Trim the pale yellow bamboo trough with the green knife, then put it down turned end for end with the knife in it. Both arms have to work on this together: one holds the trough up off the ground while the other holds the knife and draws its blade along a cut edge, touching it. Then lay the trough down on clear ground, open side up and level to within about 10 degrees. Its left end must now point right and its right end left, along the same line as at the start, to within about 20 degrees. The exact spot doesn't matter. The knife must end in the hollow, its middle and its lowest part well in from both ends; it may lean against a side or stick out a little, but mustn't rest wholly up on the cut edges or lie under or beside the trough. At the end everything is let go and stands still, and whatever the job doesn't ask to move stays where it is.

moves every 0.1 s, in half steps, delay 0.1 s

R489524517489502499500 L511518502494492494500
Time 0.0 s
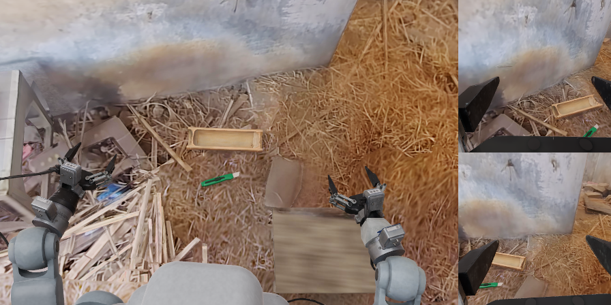C570 R577749334478528593597501523101e585756180 L415747349529526592595501469101e399763195

R479548532479506501500 L523538507487486487500
R468550536477504501500e590466547 L536540507488486483500e512506498
R466548537475502502500e632420552 L536538507488486483495e504502499
R470562536472502497500 L537546504484486484495
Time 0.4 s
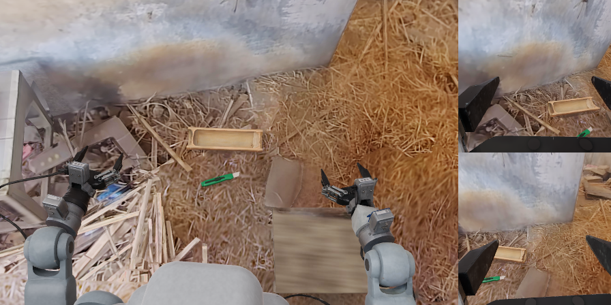C570 R572758341481542589598506518101e597752189 L419755350521532592598489481101e402765196

R474562534473504496500 L535540505486486484500
R472558535474504498500e588440597 L536538507488486485495
R473558537472504499500e578442611 L535542505487484486500e494506515
R477554538476504498500 L537542504486486484500e496510520
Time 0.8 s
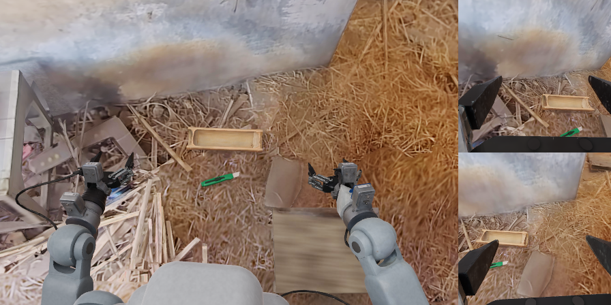C570 R567770348484559579599509513101e616740207 L424765351514540591597476495094e404767198

R477554538476504498500 L536540507487486486500
R473558539475506500500e528474617 L535542509486484484500
R480552539476506498500e519474610 L537540508488486483500e521524529
R480552539474504498500 L534544507486486484494e521522529
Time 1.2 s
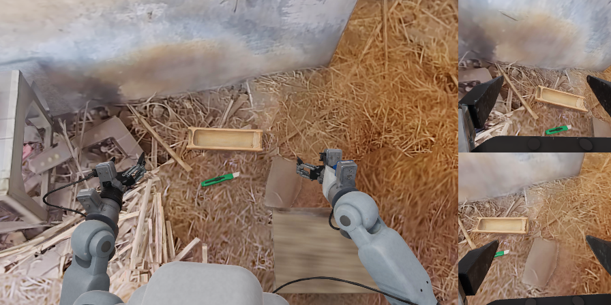C570 R562782355487572568599511507101e622736229 L430773352509547588594466509093e409772203

R476554540472504499500 L534550507483484482494
R481546536477506500500 L532542508486484484500
R480548534476506498500 L535544509486484484500e524520532
R474554534472506499500 L537550508485482482500e515518537
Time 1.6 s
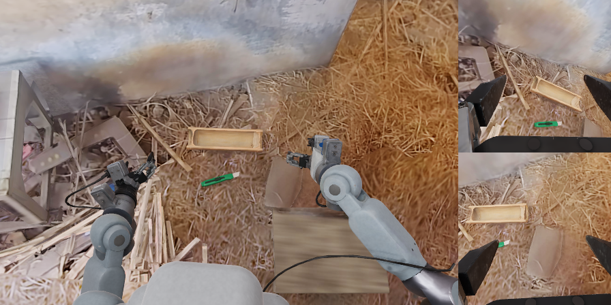C570 R557792362489583554599512501101e620734249 L436782354504556583587457525088e417777209

R481542530478506499500 L532542506487488487500
R483542531484514503500e479494562 L536546507486486484495
R474554530487522511500e474504553 L537554508483480481495e530520543
R480542522492516509500 L532540508487486486500e494508538
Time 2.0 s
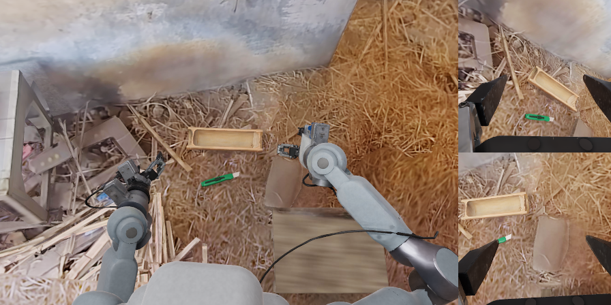C570 R551801368490589544598516490101e616734263 L442792355501564577577450541084e423780215

R482540517495518510492 L529540509487486487495
R474546522495528516492e477516525 L535552509483480481500
R475538513496520512494e484506522 L534542505487486486500e504508535
R483536512495518510494 L528542507487486486500e486504539
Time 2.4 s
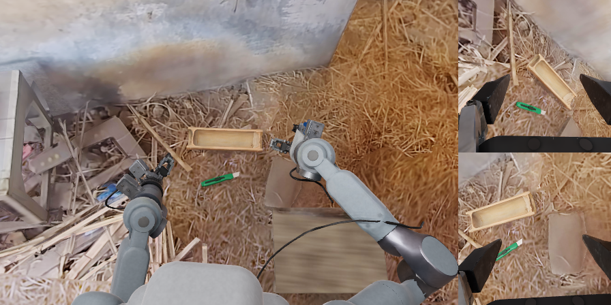C570 R546809371489590543594523476094e611737268 L449801356500571570566447554080e428783222

R472538516495526516495 L530554509481482483500
R475534508496520512500 L530542507487486487500
R479534507496520512495 L530540507487486487495e501504534
R473538514497528516500 L534554507483480481494e499504545
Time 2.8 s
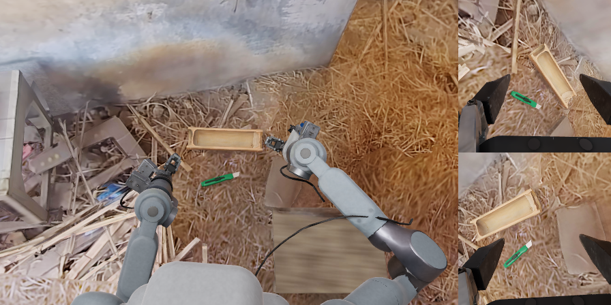C570 R542815374487590543587531461089e607741271 L454809357500578563553447566079e430784229

R477532506496518512500 L524540509487488487500
R477532506496518512494 L527542505485486488500
R474536515495528516495 L534554507483480482500e512502540
R474532505496520512500 L528542507487486486500e483498537
